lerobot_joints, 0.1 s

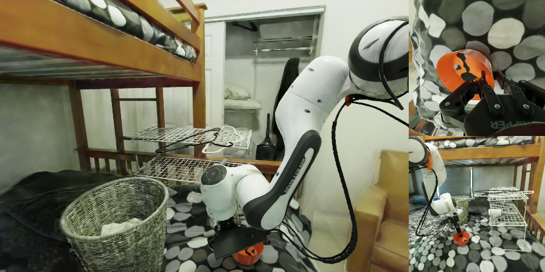R joints -8 36 28 -121 -65 138 90, 533 148 37, 16 -32 -93, 34 90 -26, 30. Camera 82 521 556, 84 -50 -21, -51 -86 0
{"j1.pos": -7.8, "j2.pos": 36.4, "j3.pos": 28.5, "j4.pos": -120.7, "j5.pos": -65.2, "j6.pos": 138.4, "j7.pos": 89.9, "grip.pos": 34}

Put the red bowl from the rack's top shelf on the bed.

{"j1.pos": -7.8, "j2.pos": 36.1, "j3.pos": 28.7, "j4.pos": -120.9, "j5.pos": -64.9, "j6.pos": 138.1, "j7.pos": 89.8, "grip.pos": 34}
